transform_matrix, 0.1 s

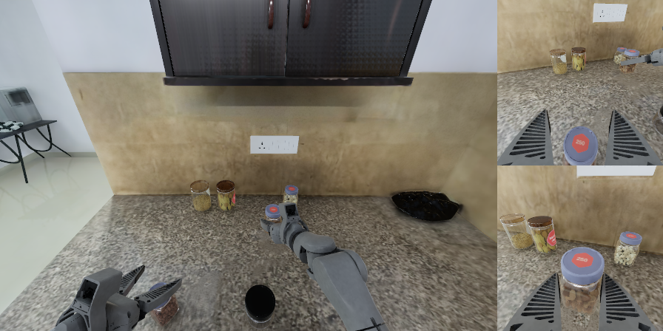R 469 -59 104, 84 22 -50, 25 -97 0, 76. L 214 272 146, 82 -25 -51, -30 -95 -1, 110. Base. Camera -105 28 675, 87 1 -50, 1 -100 0
right matrix: 0.483 0.253 0.838 0.469 0.130 -0.968 0.217 -0.059 0.866 0.004 -0.500 0.104; gripper: 0.076
left matrix: 0.482 -0.299 0.823 0.214 -0.161 -0.954 -0.253 0.272 0.861 -0.011 -0.508 0.146; gripper: 0.110
base: 0.000 0.000 0.000

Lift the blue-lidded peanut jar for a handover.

right gripper: 0.067
left matrix: 0.492 -0.330 0.806 0.168 -0.178 -0.944 -0.278 0.290 0.852 -0.007 -0.523 0.132; gripper: 0.111
